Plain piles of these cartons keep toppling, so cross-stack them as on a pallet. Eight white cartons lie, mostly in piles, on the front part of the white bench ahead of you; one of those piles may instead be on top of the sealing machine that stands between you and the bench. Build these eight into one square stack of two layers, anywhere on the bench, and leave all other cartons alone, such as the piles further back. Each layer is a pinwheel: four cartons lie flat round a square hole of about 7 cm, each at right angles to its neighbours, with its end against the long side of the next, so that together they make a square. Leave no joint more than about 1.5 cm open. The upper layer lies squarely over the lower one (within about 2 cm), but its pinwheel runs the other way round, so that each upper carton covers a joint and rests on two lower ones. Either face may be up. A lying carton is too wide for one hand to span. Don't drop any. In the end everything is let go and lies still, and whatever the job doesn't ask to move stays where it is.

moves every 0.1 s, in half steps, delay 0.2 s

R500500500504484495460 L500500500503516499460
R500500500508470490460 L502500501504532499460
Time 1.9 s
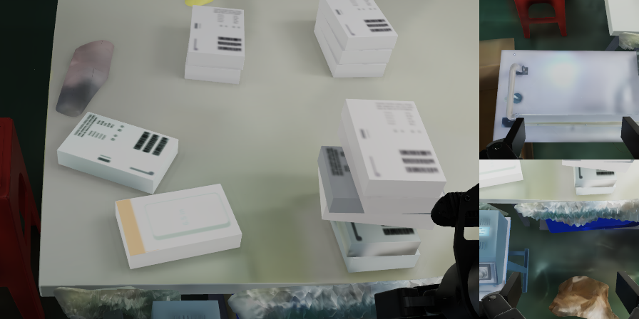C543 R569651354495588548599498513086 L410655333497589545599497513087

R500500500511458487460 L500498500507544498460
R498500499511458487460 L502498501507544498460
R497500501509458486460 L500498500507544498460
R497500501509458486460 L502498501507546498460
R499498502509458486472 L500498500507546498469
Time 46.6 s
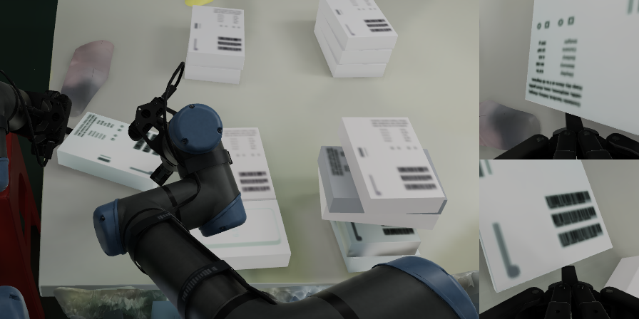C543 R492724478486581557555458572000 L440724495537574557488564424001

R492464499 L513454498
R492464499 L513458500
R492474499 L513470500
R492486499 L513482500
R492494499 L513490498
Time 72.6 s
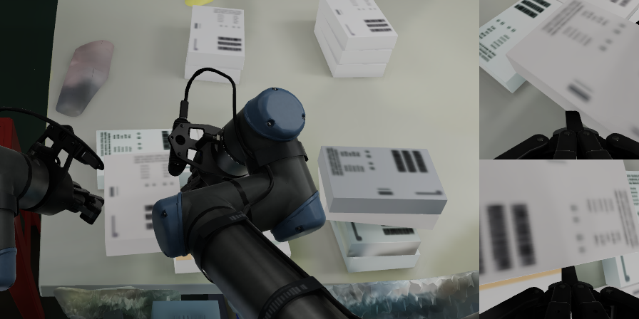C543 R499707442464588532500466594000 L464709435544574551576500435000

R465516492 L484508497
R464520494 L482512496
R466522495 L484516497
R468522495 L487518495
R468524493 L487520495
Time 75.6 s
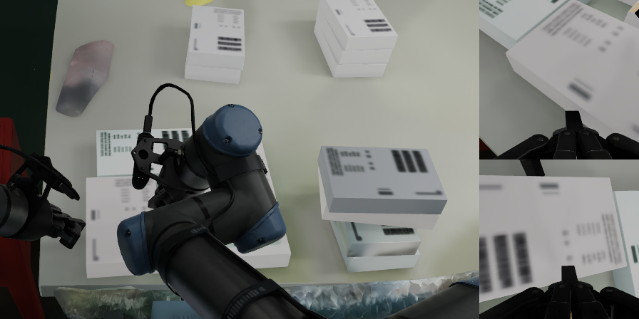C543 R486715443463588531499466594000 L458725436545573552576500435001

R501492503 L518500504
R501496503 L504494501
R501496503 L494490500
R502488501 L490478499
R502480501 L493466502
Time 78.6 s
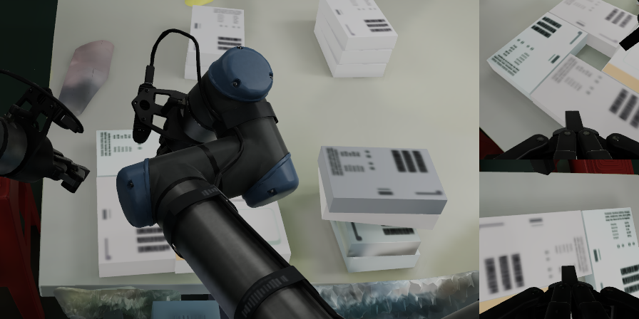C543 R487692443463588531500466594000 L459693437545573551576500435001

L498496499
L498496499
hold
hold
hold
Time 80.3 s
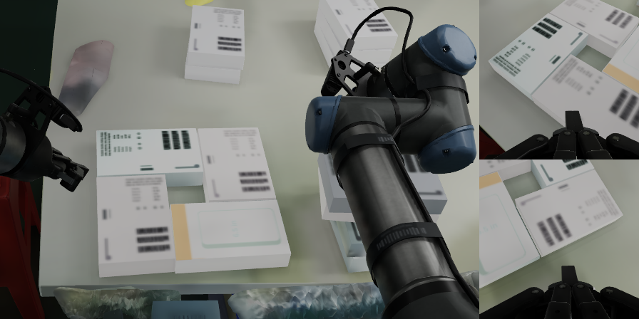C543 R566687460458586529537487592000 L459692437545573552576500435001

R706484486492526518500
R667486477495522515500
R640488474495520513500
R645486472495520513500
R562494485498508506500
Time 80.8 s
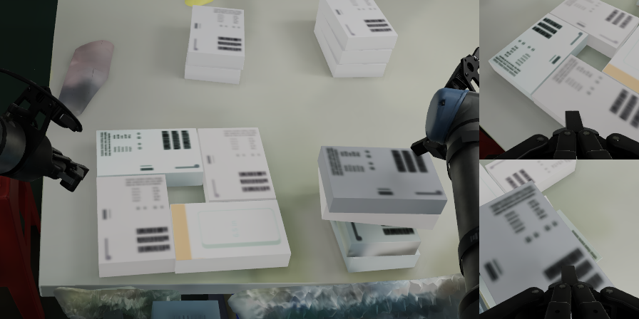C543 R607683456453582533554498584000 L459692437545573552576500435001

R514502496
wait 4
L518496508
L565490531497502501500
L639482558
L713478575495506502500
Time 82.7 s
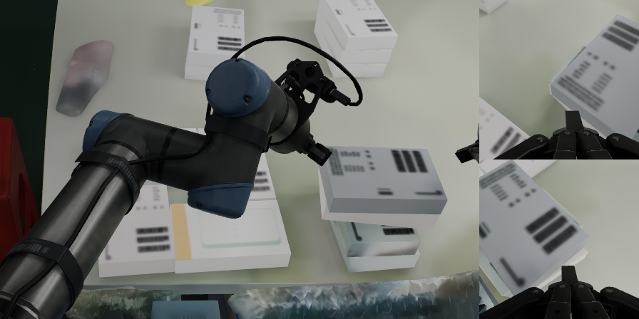C543 R615682455452581534557500582000 L554681450549573548571500429001

L503506499
L503506499
L502504501
L502504501
hold
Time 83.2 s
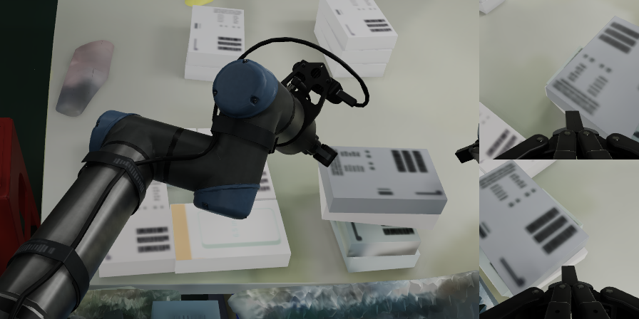C543 R615682455452581534557500582000 L554682450548573548571500429001

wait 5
R500512500 L500510500
R500524500 L500522500
R500532500 L502532501
R499532502 L503534499
R497532501 L503532499
R497534501 L502532501
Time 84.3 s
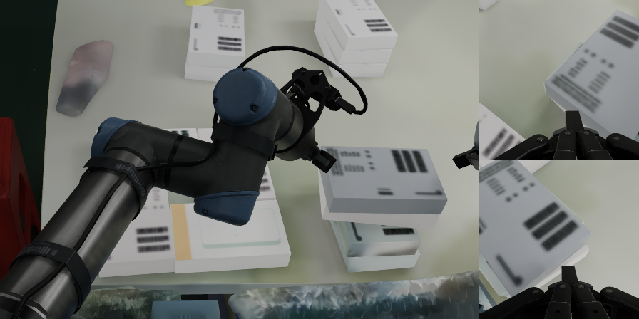C543 R615687455452581534557500582000 L554686450548573548571500429001

R498532499 L502532501
R500522500 L500522500
R498514499 L501514498
R497508501 L502510501
R496510501 L504512501
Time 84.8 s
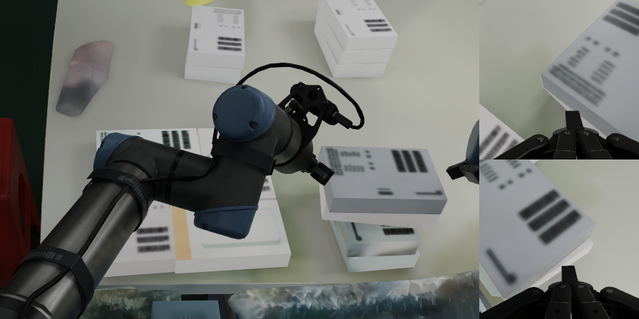C543 R614693455452581534557500582000 L555692450548573548571500429001

R496508501 L504512501
R496510499 L504510499
R496508499 L506510500
R492512499 L508516501
R490514499 L510520501
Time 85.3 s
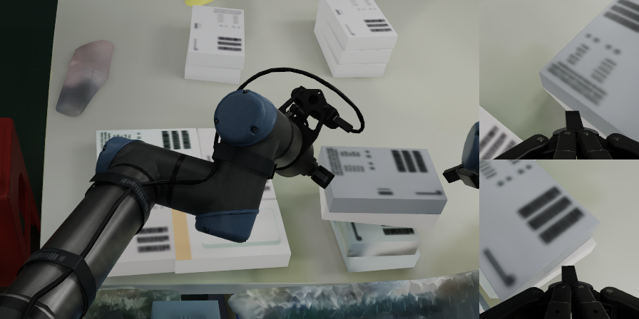C543 R613696455452581533557500582000 L555694450548573548571500429001

R488512498 L510518501
R487502500 L513510498
R485494501 L516504497
R487492500 L514498496
R490488499 L511494498
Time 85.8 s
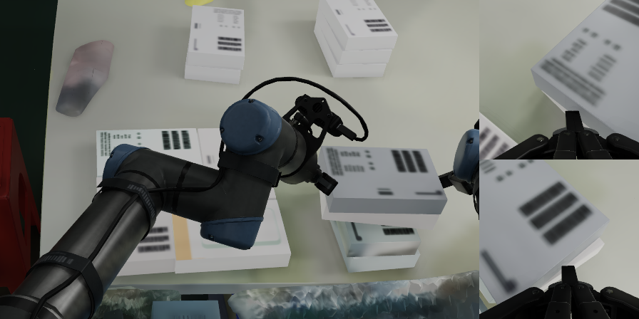C543 R611699455452581533557500582000 L558697450548573548571500429001

R490484499 L510490495
R491474501 L510478495
R491462501 L508470494
R491454501 L508458494
R491456501 L508458494
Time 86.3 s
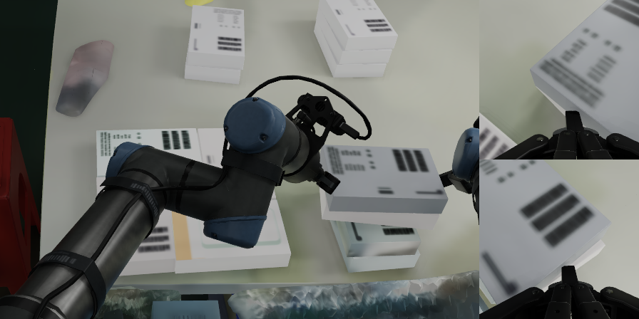C543 R611696455452581533558500582000 L558695450548574548571500430000

R491468501 L508470496
R491480501 L510482497
R489488501 L508488496
R491490501 L508490494
R491490501 L508492494
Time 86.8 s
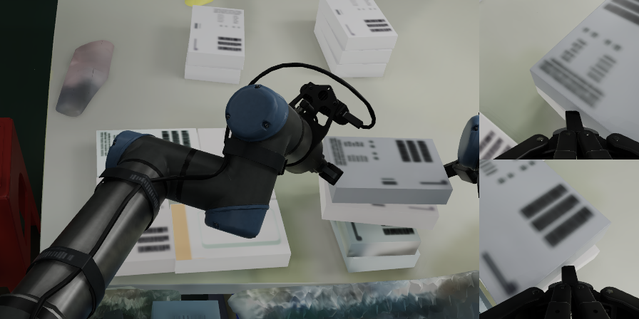C543 R611692455453581533558500582000 L558691450548574548571500430000

R491490501 L508492494
R491490501 L508490494
R491490501 L508490494
R491490501 L508490494
R491490501 L510490497
R491490501 L510490497
R491490501 L508490496
R491490501 L508494494
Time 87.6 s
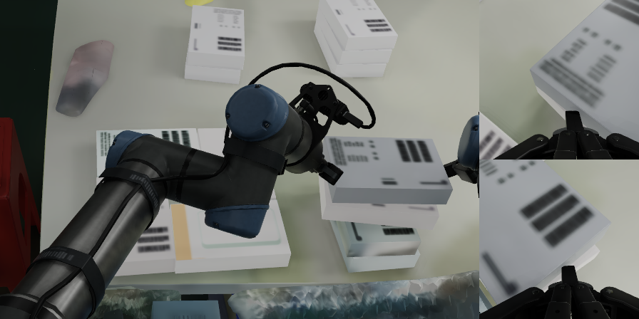C543 R611692455453581533558500582000 L558691450548574548571500430000

R491490501 L508496494
R491490501 L508494494
R491490501 L508494494
R491490501 L508492494
R491490501 L508492494
R491490501 L508492494
R479490499 L498492493
R467490497 L486490491
R458492494 L476490490
R456492493 L474490489
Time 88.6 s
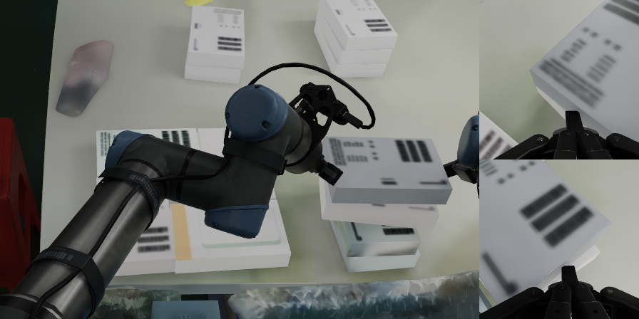C543 R609692454453581533558500582000 L556692450547574548571500430000

R456492493 L477490488501500498500
R455490495 L475488487
R458490494 L477490488
R461490495 L480490489
R461492495 L482490492
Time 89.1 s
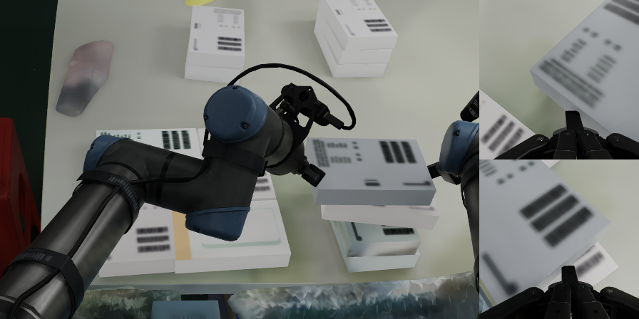C543 R602692453453581534558500582000 L549692448547574548572500430000

R460492495501496503500 L480490491
R456492493 L476490490
R456490493 L475490487
R455490495 L475490487503500499500
R458490494 L477490488
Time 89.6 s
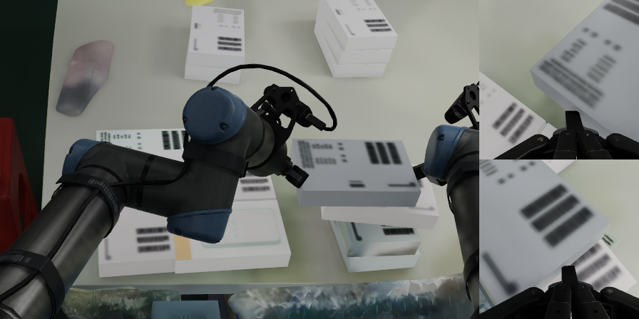C543 R595692452452581533557500582000 L542692447547574548572500430000

R458492494 L476490490
R462492493 L482490492
R461492495 L480490489
R461490495 L480490489
R456492493500496500500 L474490489
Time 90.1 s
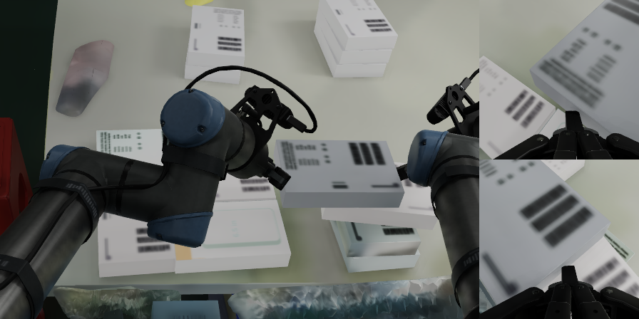C543 R589692450452581533557500582000 L536692445546574549572500431000

R458492492 L476490490
R456492493 L476490490501500498500
R456492493 L476490490
R456490493 L476490490
R464492494 L482490490
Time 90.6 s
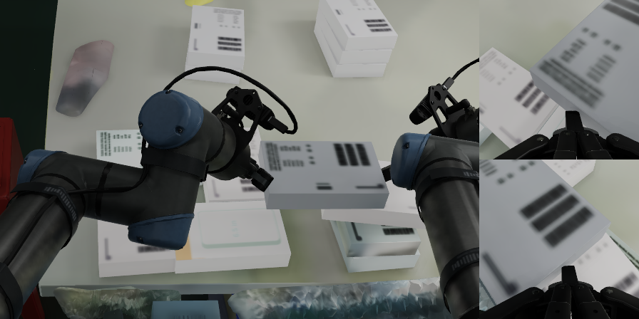C543 R581692449452582532556500583000 L529692444546574549573500432000

R464492494 L482490490
R461492495 L480492489
R456490493 L476490490
R456490493502496501500 L476490490503500499500
R456492491 L476490490
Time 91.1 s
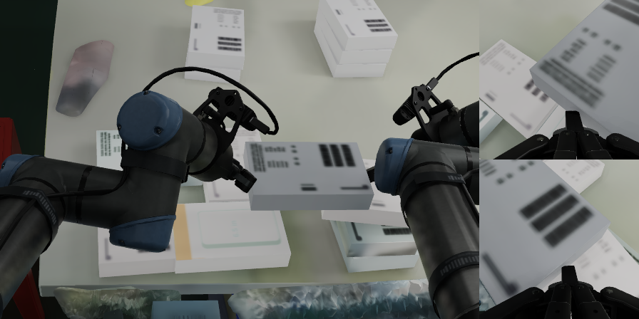C543 R575692448452582532556500583000 L522692442546574549573500432000

R456492491 L474492489
R456492491 L476492490
R464492494 L482492490
R464492494 L482492490
R461492495 L480492491
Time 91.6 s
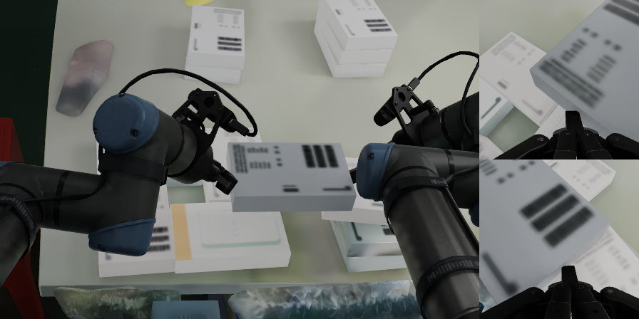C543 R568693447452582532555500583000 L515692440546574550573500432000

R456492493 L476492490
R456492493 L476492490501500498500
R460492493501496503500 L478492490
R460496493 L480494491
R460500493 L480500491
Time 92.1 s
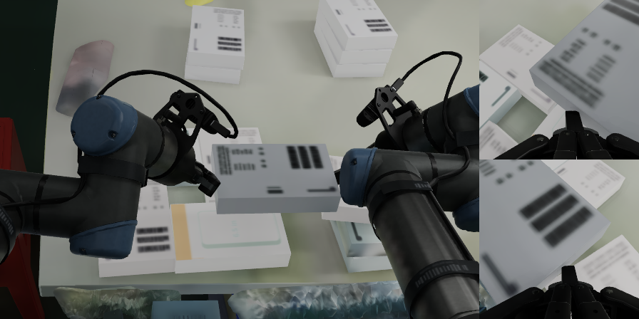C543 R561693446452582532555500583000 L508692439545574550574500433000

R458502492 L478502490
R458502492 L478502490
R458502492 L478502490
R462500493 L482502490
R464502494 L484502490503500499500
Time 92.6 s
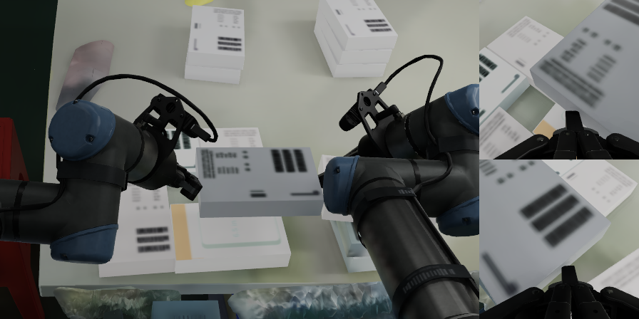C543 R554695444451581532555500584000 L502694437545574550574500433000

R462502493 L482502490
R458504492 L478504490
R458504492 L478504490
R460504493501496503500 L478504490
R460504493 L478504490
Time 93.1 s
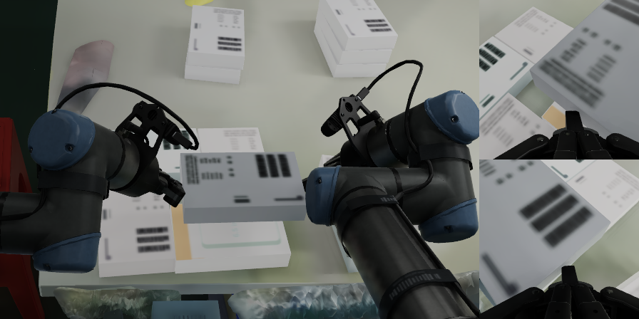C543 R547698443451581532555500584000 L495697436545574550575500433000

R458504492 L477504492
R465504492 L484502492
R467504493 L484502492
R464502494 L484502492501500498500
R458504492 L477504492
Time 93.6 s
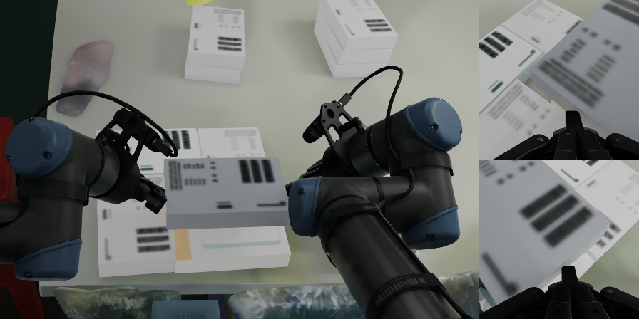C543 R542700442451581531554500584000 L489699434545574550575500433000

R458504492 L478504490
R459506490500496500500 L478504490
R460504493 L478504490
R460504493 L477504492
R466504495 L484502492
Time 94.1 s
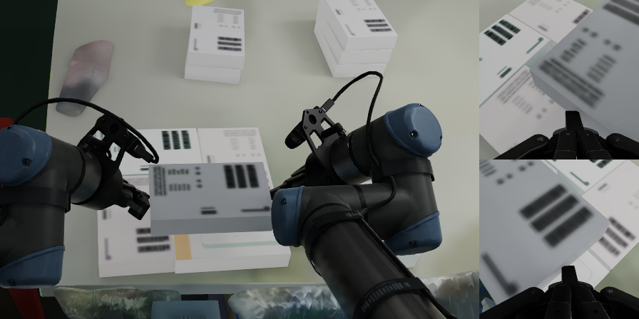C543 R535703441451582531553500585000 L482702433545574550575500434000

R467506493 L484502492503500499500
R465508492 L484504492
R459510490 L477506492
R460510493 L477504492
R458510492 L478504490
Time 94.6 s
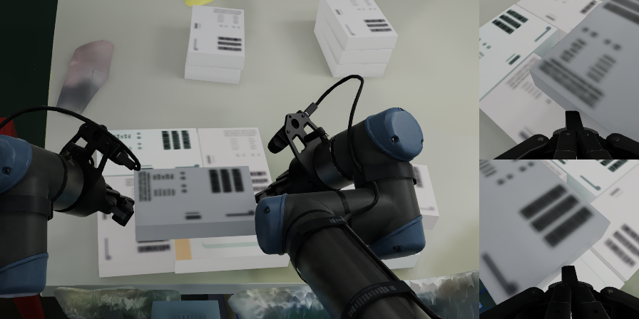C543 R529705439451581531553500585000 L477705432544574551576500434000

R460510493 L478504490
R460510493499496502500 L477504492
R466508495 L483502494
R465508492 L483504494501500498500
R462506493 L482504492
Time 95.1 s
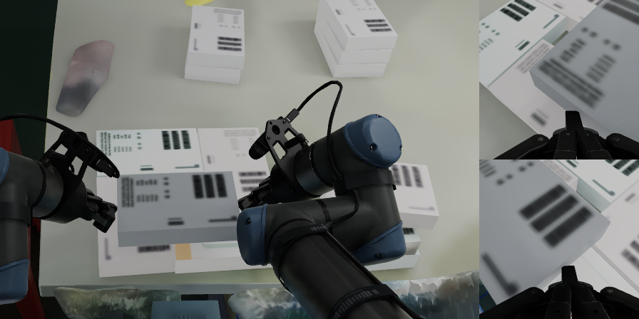C543 R523708438451582530552500585000 L470707430544574551575500434000

R459508490 L478506490
R462508493 L482504492
R467512493 L485508495
R470516494 L489512494
R479522495 L495520496
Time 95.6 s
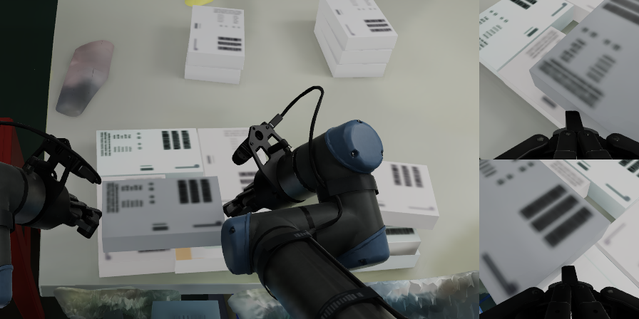C543 R517710437451581530552500585000 L464710429544574551576500435000

R484526497 L501526496
R489522496 L507522498
R489518496 L507518498
R498510499 L498512499
R506508502 L492508499
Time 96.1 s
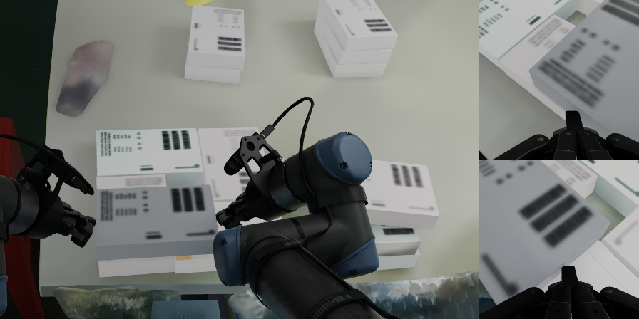C543 R515716437451581530552500585000 L463715428544574551576500435000

R510492501 L488494498
R514480503 L486482497
R509468503 L488472498
R505460504 L492462499
R503458503 L496462501
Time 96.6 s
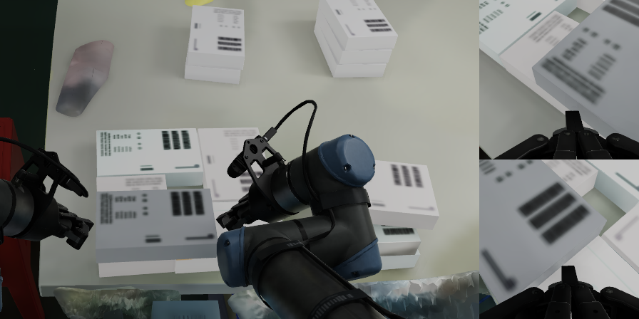C543 R517715437450581529552501586000 L461714428545574551575499434001

R504458501 L496460501
R504460501 L496462501
R504460501 L496462499
R503458503 L496462499
R503458503 L496460501
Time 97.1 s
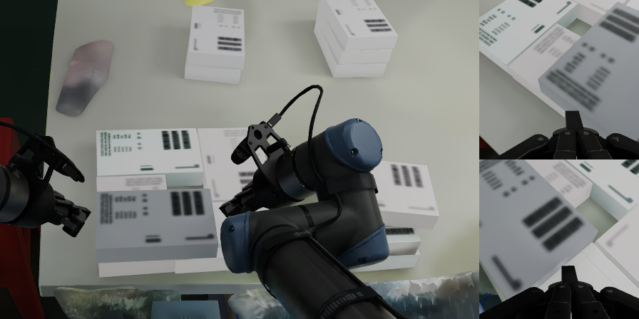C543 R517708437450581529552501586000 L460707428545574551575499434001

R504458501 L494460500
R504460501 L496462501
R504470501 L496474499
R501482503 L498486499
R502492501 L498494499
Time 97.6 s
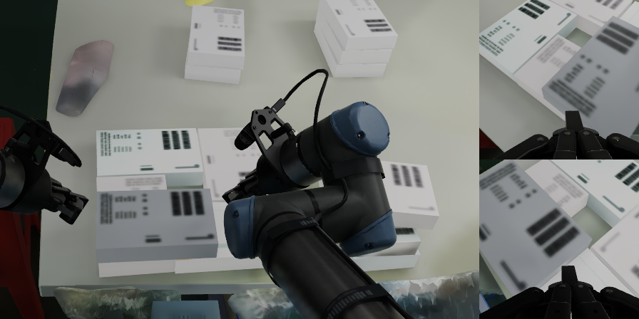C543 R517701437450581529552501586000 L460700428545574551575499434001

R502492501 L498496499
R502492501 L498496499
R502492501 L498496499
R502494501
R500496500
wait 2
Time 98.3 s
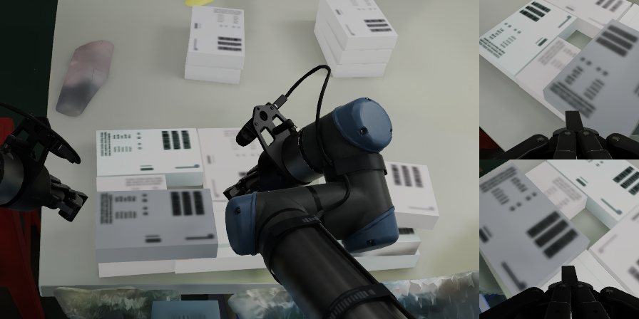C543 R518700437450581530552500586000 L460699428545573551575499434001

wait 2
R523498512502500501500
R590496539506502500500
R683494571510508501500
R771496587515512501500
R696498559510510501500
R725498548513510498500
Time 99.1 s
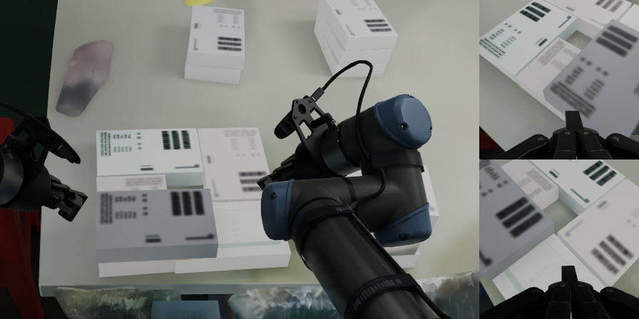C543 R545698448450579536555496584000 L460699428545573551575499434001

R757498533515512499500
R734498528513510498500
R707500506511508498500
R686500494510508497500
R693500492511510498500
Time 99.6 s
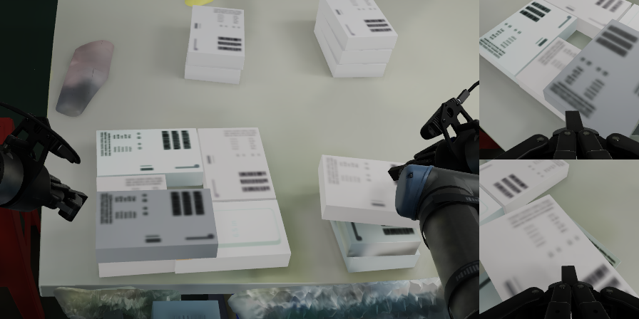C543 R592696455454575548560487579000 L460699428545573551575499434001

R585504493504504499500
R520506498
R500506500
R500506500
R500506500
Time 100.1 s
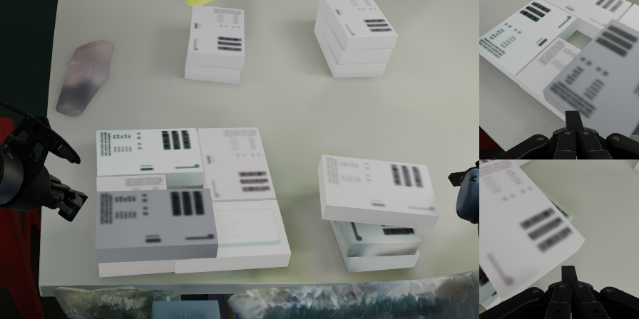C543 R616695454457573553563482575000 L460699428545573551575499434001

R500504500
hold
L510498508
L540496533501502504500
L588492564502506507500
L642492591503512510500
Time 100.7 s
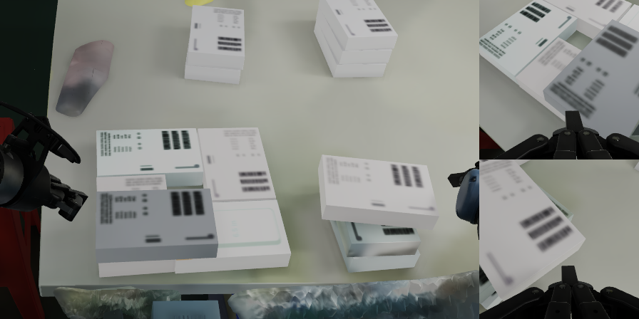C543 R616696454457573553563483575000 L461698429545573551575500434001

L689492603505514510500
L728494600506516513500
L758496587509516511500
L770498563509516510500
L766500539508514507500
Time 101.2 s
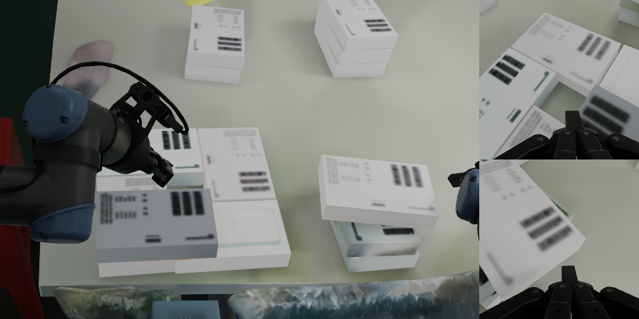C543 R616696454457573553563483575000 L504695451543575550568510427001

L738502514508510507500
L693506499507508504500
L625508494504506501500
L558506497
L515506499
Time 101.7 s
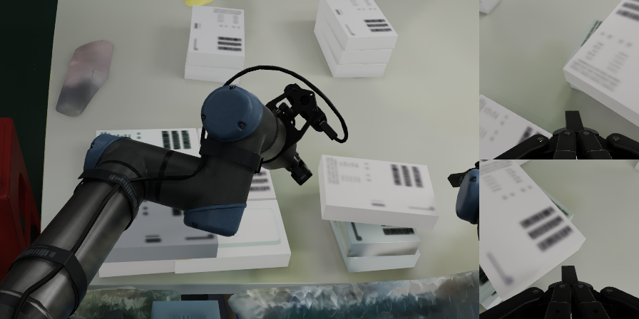C543 R616696454457573553563483575000 L553694455545573552561518423001

L505506498
L503506499
L503506499
L503506499
L503506499
L503504499
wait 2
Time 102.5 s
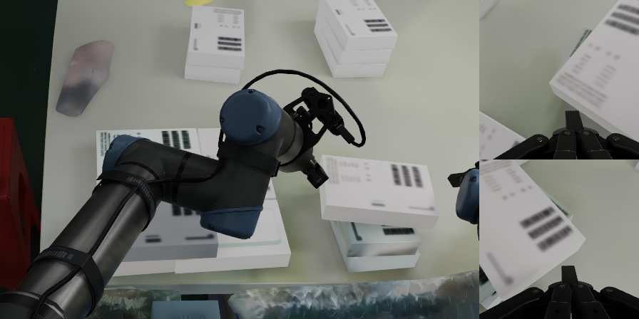C543 R616696454457573553563483575000 L554695455545573551560517422001

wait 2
R499512502 L500512500
R497524501 L502524501
R497534501 L502532501
R497532501 L504532501
R497524501 L503524499
R496514501 L504516499
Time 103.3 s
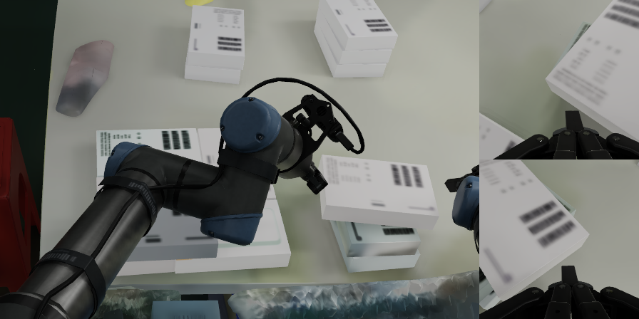C543 R616701454457573553563483576000 L555700455545573551560517422001

R496510501 L504510499
R496510501 L504508501
R496512501 L504508501
R494510500 L506508502
R491516501 L510514501
